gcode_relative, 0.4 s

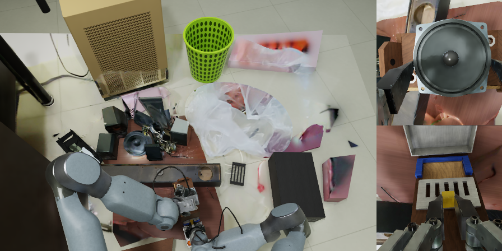R 295 -7 121, 50 17 -85, -30 95 1, 14. L 370 14 320, 41 -23 -88, -90 -27 -34, 82. Camera 74 -16 1528, 48 3 -88, 2 -100 -2

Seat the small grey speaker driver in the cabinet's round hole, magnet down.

T1 G91 G1 X-0.1 Y0.3 Z-8.0 A0.0 B0.0 C0.0 S0.0
T2 G91 G1 X-0.2 Y-0.4 Z0.1 A0.0 B0.0 C0.0 S66.4
